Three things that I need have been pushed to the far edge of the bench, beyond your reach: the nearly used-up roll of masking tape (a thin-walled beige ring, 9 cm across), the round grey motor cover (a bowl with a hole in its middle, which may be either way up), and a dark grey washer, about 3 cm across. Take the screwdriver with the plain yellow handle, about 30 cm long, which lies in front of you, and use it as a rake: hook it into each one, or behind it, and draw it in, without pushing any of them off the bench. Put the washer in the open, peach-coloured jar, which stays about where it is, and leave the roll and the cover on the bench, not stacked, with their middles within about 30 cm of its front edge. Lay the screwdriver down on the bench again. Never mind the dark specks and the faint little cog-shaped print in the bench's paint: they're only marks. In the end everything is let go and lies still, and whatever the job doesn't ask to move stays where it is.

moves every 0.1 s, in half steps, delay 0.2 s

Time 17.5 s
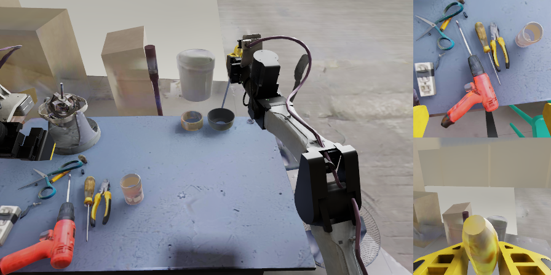C541 R524592449476487596597500524023 L409605356506589544600497491094

R493590529
R497596520488500498490
R501586504485500496490
R512548478485502496490
R519514458486502496490
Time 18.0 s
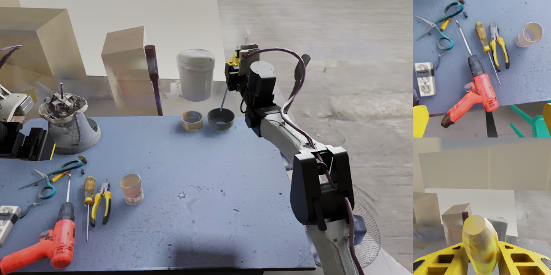C541 R523604452476488596597500524023 L409605356506589544600497491094

R526466435492502499490
R530442424492502499490
R532448414492502499490
R535458408492502499490
R526472427492502499490
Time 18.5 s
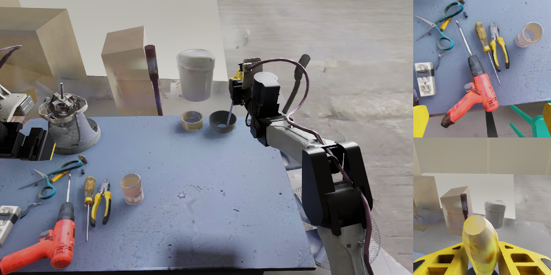C541 R527609443477499597597500523023 L409605356506589544600497491094

R526480427494502499490
R527486421492502499490
R527494421492502499490
R529486418494502499490
R532484414494502499490
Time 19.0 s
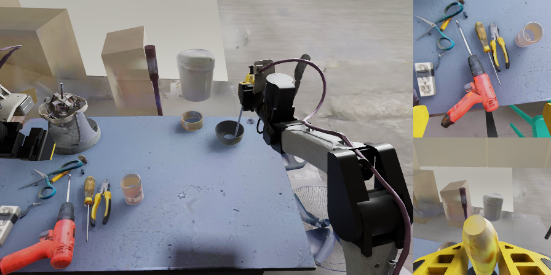C541 R532607430478505597597500522023 L409605356506589544600497491094

R530488416
R530488414496502499490
R530492412
R529498409496502499490
R529496407
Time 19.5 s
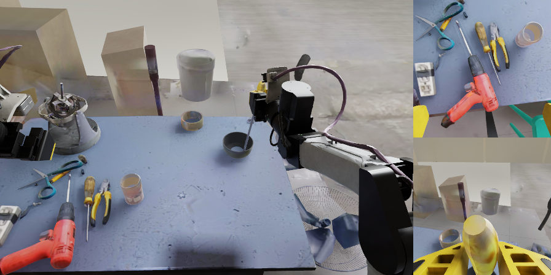C541 R538605413480508598598500521023 L409605356506589544600497491094

R529496405498502500490
R529502403
R521504430
R519506432498502500490
R520512426
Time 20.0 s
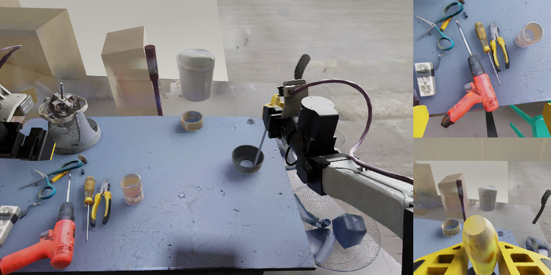C541 R544604398481508598598500519023 L409605356506589544600497491094

R525518409498502500490
R522512425
R522514427500502500490
R522522425500502500490
R519530430
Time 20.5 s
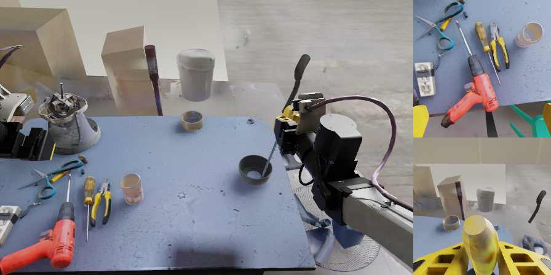C541 R548602383483505598598500517023 L409605356506589544600497491094

R519524430500502500490
R517522434502502500490
R512512447502500500490
R505496466504500501490
R499462492
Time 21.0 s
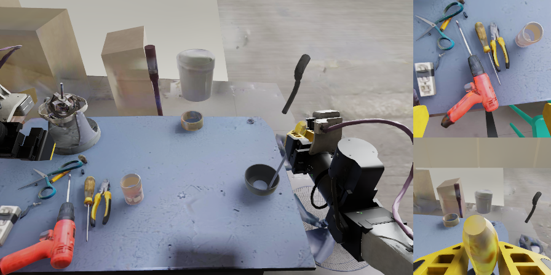C541 R552604372484503599599500516023 L409605356506589544600497491094

R495436505
R479414531498496500490
R463410555
R451468569494494499490
R442518572490492498490
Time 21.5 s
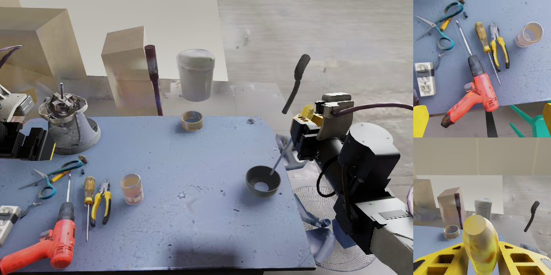C541 R551586375485495599599500515023 L409605356506589544600497491094

R443542568492492499490
R456522548
R456492546510494502490
R452472547515494504490
R446470560517494505490
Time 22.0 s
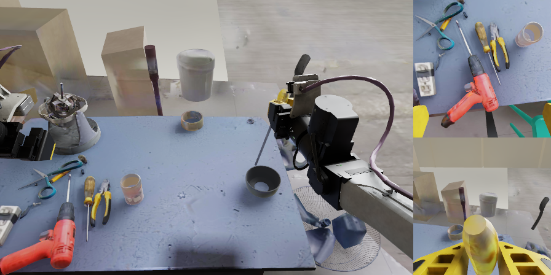C541 R542593389480503598598500520023 L409605356506589544600497491094

R452482545514494504490
R454490547512494504490
R451488551512494504490
R443484564514492504490
R452488545512492504490
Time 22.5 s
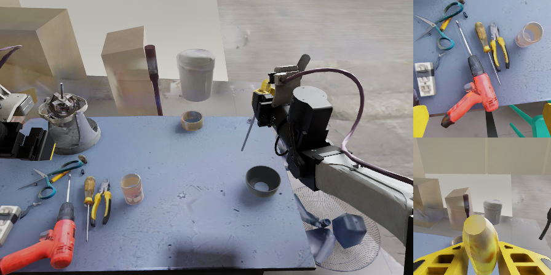C541 R534592401478497597597500522023 L409605356506589544600497491094

R450492545510492504490
R448492548512492504490
R437490563514490504490
R446496544510492502490
R446502544508492501490
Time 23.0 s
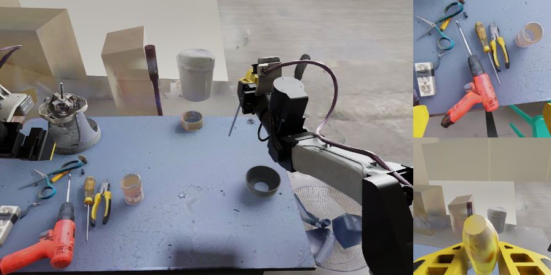C541 R527592413475492597597500525023 L409605356506589544600497491094

R444498548508490501490
R438494561510490502490
R446502544506490501490
R444510544504490501490
R442512549504488501490
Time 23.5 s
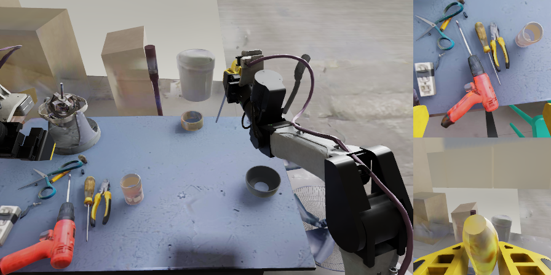C541 R518593427473485595596501527023 L409605356506589544600497491094

R437510555506488501490
R440520547502488498490
R444528536496488497490
R449526530494490497490
R454524525494490497490
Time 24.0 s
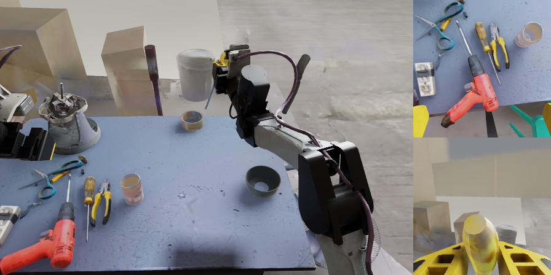C541 R511592438471478593595501530023 L409605356506589544600497491094

R458524520494490497490
R461528516493490495490
R461530514493492495490
R462530512493492495490
R462530512493492495490
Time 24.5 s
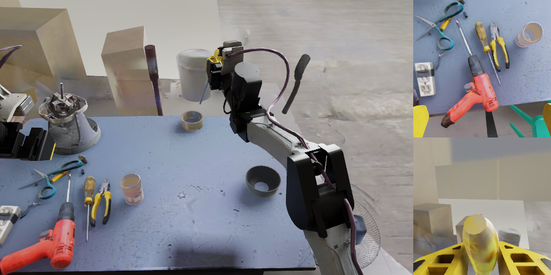C541 R508592443470476592595501531023 L409605356506589544600497491094

R462532512492492497490
R466530509492492497490
R469530503491492494490
R472530500491492494490
R472526498493492495490
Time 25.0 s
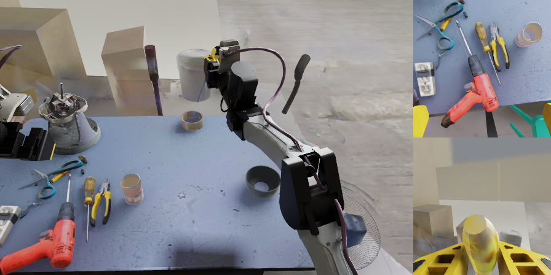C541 R507593445469476592595501532023 L409605356506589544600497491094

R472522496494492497490
R472522496494494497490
R474522498494494497490
R474522498494494497490
R474522498494494497490
R474522498494494497490
R474522498494494497490
R476522496494494497490
R482516497494494497490
R492510499
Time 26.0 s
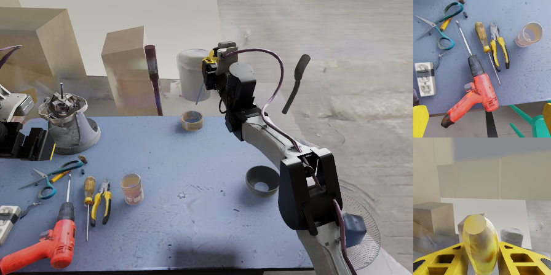C541 R504595445467478592594500534023 L409605356506589544600497491094

R500508502
R502504502
R504504501
R504502501
R504502501
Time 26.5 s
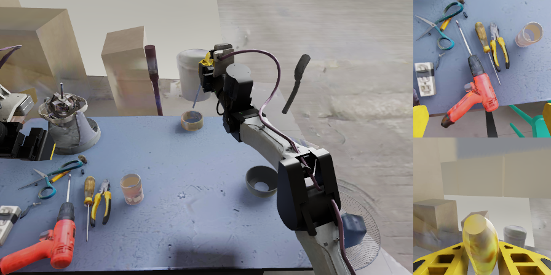C541 R503596445466479592594500535023 L409605356506589544600497491094

R504502501
R504502501
R504502501
R504502501
R504504501
R504504501
R504502501
R501526508502502500490
R497550516506502503490
R497578522
R496596526502502500490
R498582512496500497490
R503554496494500497490
R508510473496500497490
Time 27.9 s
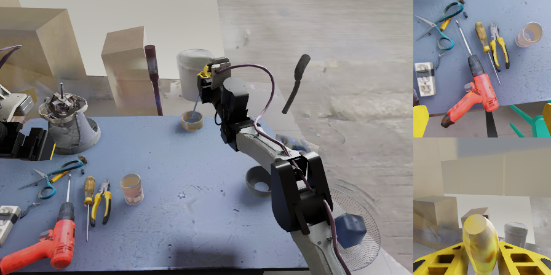C541 R501609448465481592593500536023 L409605356506589544600497491094

R513476456496500497490
R518462438490500496490
R519458428488500496490
R521458416488500496490
R522460410488498496490
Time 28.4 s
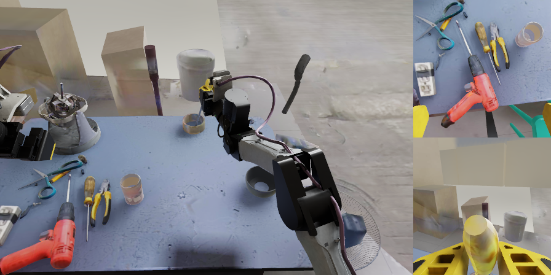C541 R504616441465490593593500536023 L409605356506589544600497491094

R516462426492498497490
R514462423494498497490
R515466417496498497490
R515472417496498497490
R518466414498498500490
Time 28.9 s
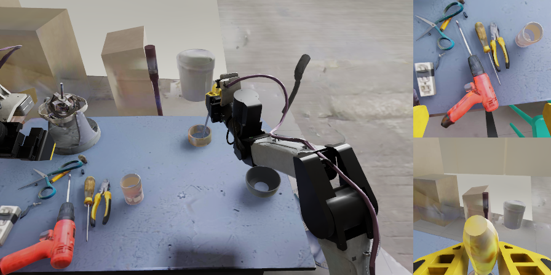C541 R508614427464499593593500536023 L409605356506589544600497491094

R520468412498498500490
R520470414
R520466412500498500490
R520468410
R523470408502498500490
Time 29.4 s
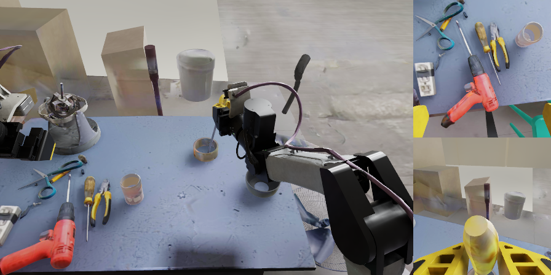C541 R512613413463504593593500537023 L409605356506589544600497491094

R525472407
R525474407
R525476405504498501490
R526476403506498503490
R527476405508498503490
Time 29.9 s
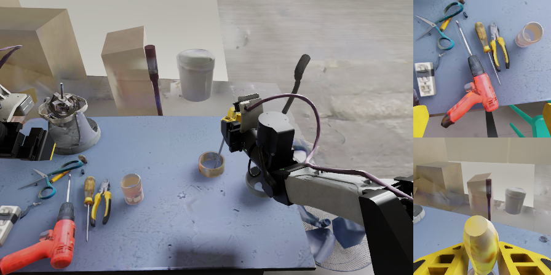C541 R517612394462507592592500538023 L409605356506589544600497491094

R528482403506498503490
R519484430506498503490
R519488432506498503490
R522496427506498503490
R525502421506498503490
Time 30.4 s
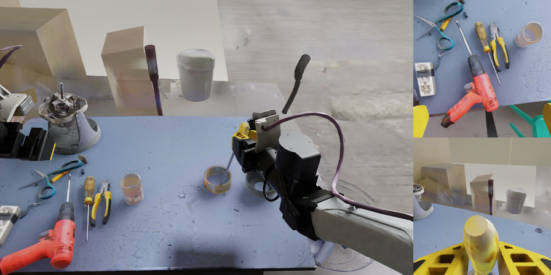C541 R522609378460504592592500540023 L409605356506589544600497491094

R522496425508498503490
R514476452512498504490
R508464473512500504490
R498434498506500503490
R494408511502500500490
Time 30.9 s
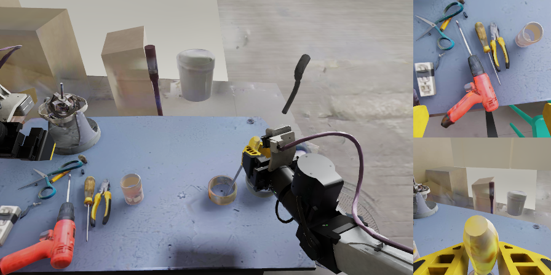C541 R526609367460501592592500540023 L409605356506589544600497491094

R496380540498502500490
R500374561496504497490
R514434575492508497490
R530498582489512494490
R537538583489514494490
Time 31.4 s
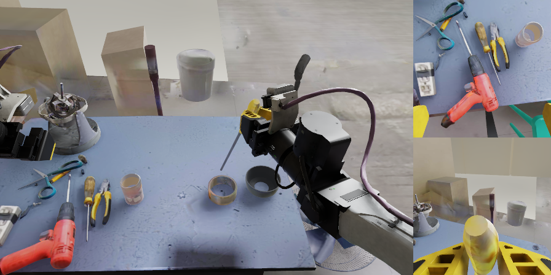C541 R524585376461496592592500540023 L409605356506589544600497491094

R529530561492510497490
R529498559504508501490
R531470560512508502490
R537462575515512504490
R531464562516510503490
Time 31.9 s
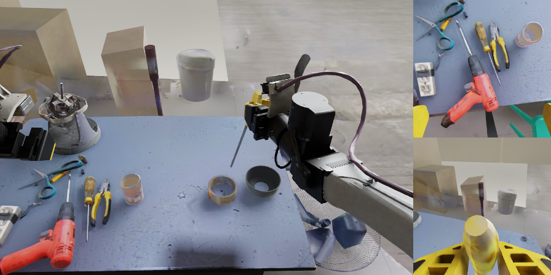C541 R530595391467507594595500533023 L409605356506589544600497491094

R529468561516510503490
R532466564518510503490
R538462577520512503490
R535464560518512503490
R533466562516512503490
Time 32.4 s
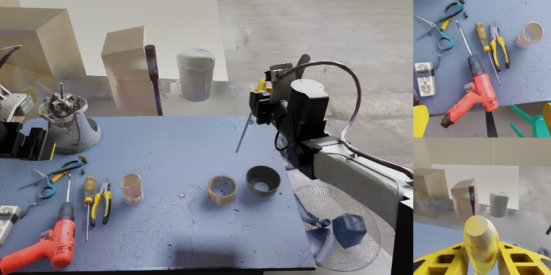C541 R535596406474504596597500526023 L409605356506589544600497491094

R532466566516512503490
R538464579518514503490
R537472563516512503490
R537484561516512503490
R536488564518514503490
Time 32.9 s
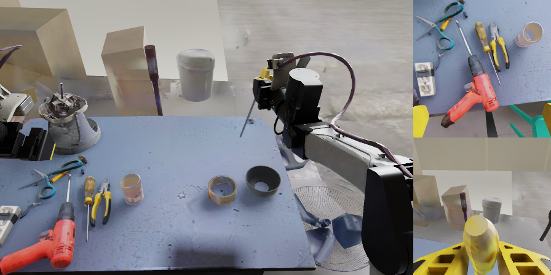C541 R540596421479501598598500521023 L409605356506589544600497491094

R536488577520514503490
R535488560518514503490
R536496556518512503490
R533498558522512503490
R532498564526510504490
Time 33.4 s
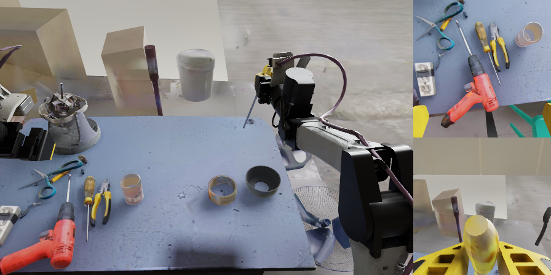C541 R543602433483498599599500517023 L409605356506589544600497491094

R532502554522510503490
R530500541520510503490
R525488532520508503490
R522476528522508503490
R523476522520508503490
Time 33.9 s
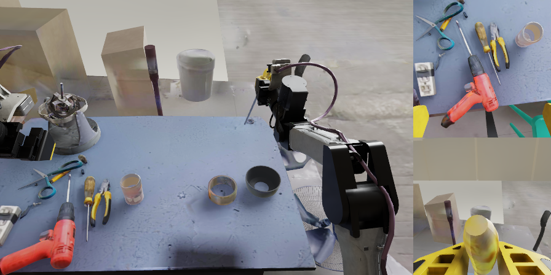C541 R546609445486492599599500514023 L409605356506589544600497491094

R523480518516508503490
R524484516514508502490
R524484516514508502490
R522486516514508502490
R522488514512508502490
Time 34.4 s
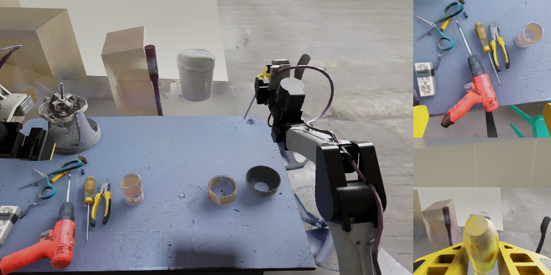C541 R546610448486487598599500514023 L409605356506589544600497491094

R520486511512508502490
R521482505510506502490
R522478503510506502490
R522476501510506502490
R520476501510506502490
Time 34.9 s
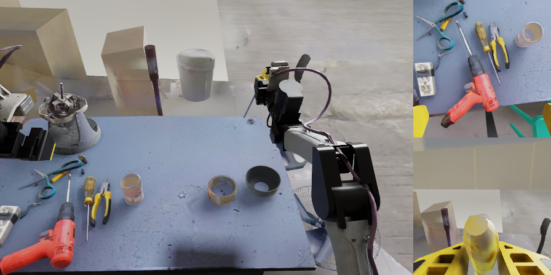C541 R547612451487485598599500513023 L409605356506589544600497491094

R518478501510506502490
R516478501510506502490
R516480501508506501490
R516480501508506501490
R516480501508506501490
R516480501508506501490
R516480501508506501490
R516482501508506501490
R514488500506504501490
R510496502
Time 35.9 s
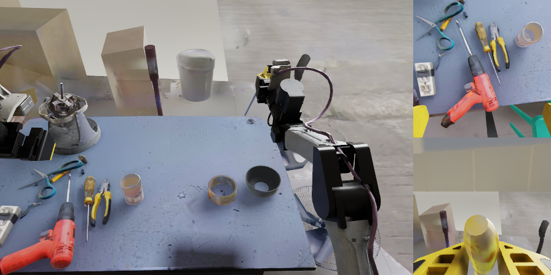C541 R548609451489482598599500512023 L409605356506589544600497491094

R504500501
hold
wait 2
R509512497
R517522495498504500490
R521536493
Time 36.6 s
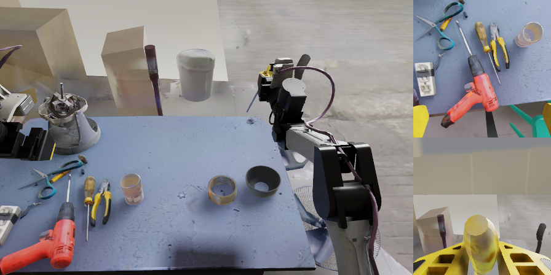C541 R549608451490481598599500511023 L409605356506589544600497491094

R524554492494504499490
R517558493492502499490
R509552493
R503544496
R498538498
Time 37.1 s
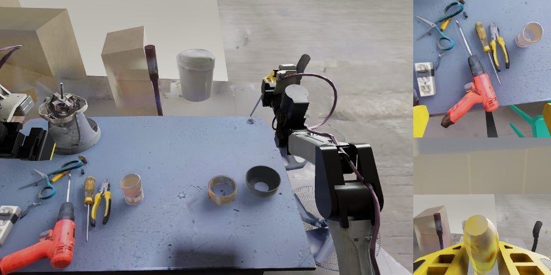C541 R553613450492481598600500508023 L409605356506589544600497491094

R498542498
R498544498
R498546498
R498546498
R498548498
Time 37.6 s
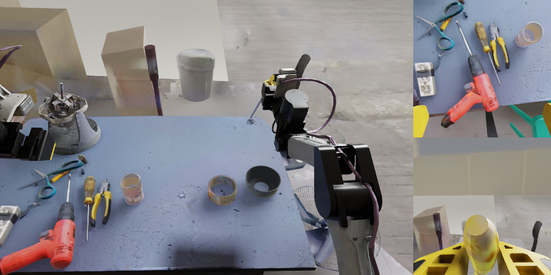C541 R553616450492480598600500508023 L409605356506589544600497491094

R499544496
R499538496
R499532496
R498526498
R498528498
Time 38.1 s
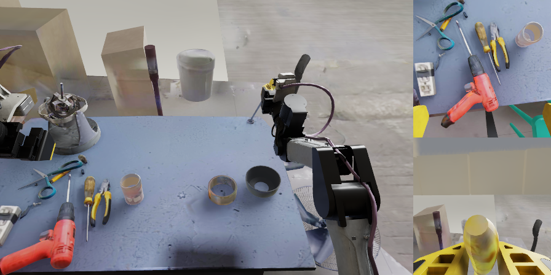C541 R553619450492480598600500508023 L409605356506589544600497491094

R498524498
R498522498
R498522500
R498522500
R498522500
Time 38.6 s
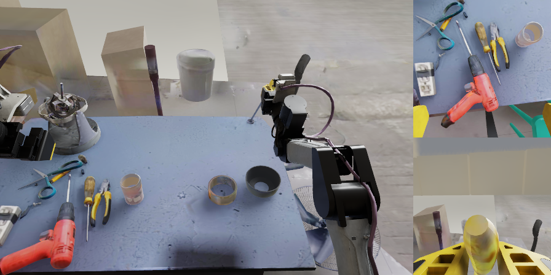C541 R553619449492480598600500508023 L409605356506589544600497491094

R498522500
R498522500
R498522500
R498522500
R498522500
R498520502
R498520502494500499490
R498520502494500499490
R498518502494500499490
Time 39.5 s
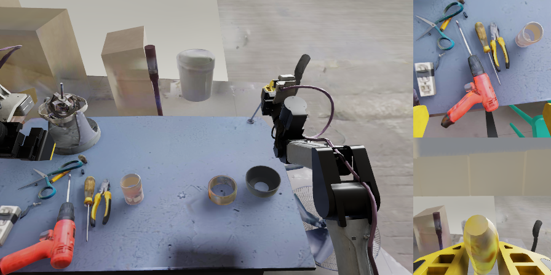C541 R553619449492479597600500508023 L409605356506589544600497491094

R498518502494500499490
R497518504494500499490
R497518504494500499490
R497518504494500499490
R497518504494500499490
R497518504494500499490
R497518504494500499490
R500518488
R502518472
R503516458
R501510454492500499490
R490502446492496499490
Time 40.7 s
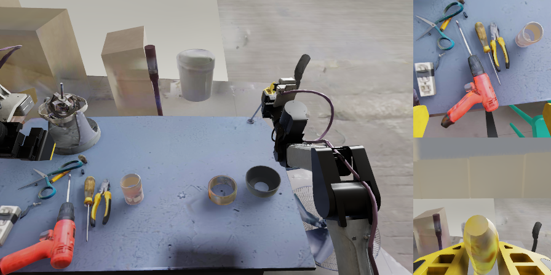C541 R554621445493477597600500508023 L409605356506589544600497491094

R479496438492494499490
R467492430492490499490
R451486423492488499490
R449482441494488499490
R441480440494484499490
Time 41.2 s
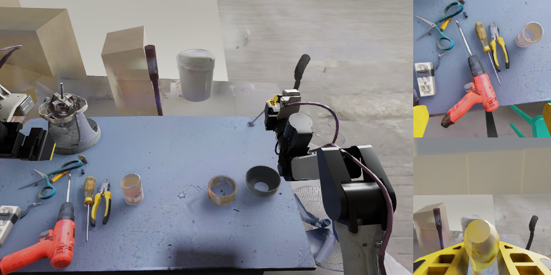C541 R554624435493481598600500507022 L409605356506589544600497491094

R437478435494484499490
R449478441496486499490
R441476438496484501490
R438476433496482501490
R449476441496484501490
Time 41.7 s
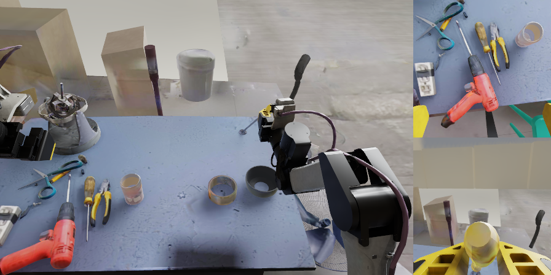C541 R546625423487486598599499513022 L409605356506589544600497491094

R441474436496482501490
R440474432496482501490
R449474441498484502490
R443474438498482502490
R442476434498482502490
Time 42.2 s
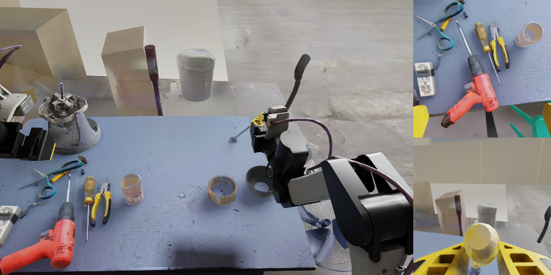C541 R537625411480490597598499520022 L409605356506589544600497491094

R453474442498484502490
R445474437498482502490
R442474434496480501490
R454476444498484502490
R447476439498480502490
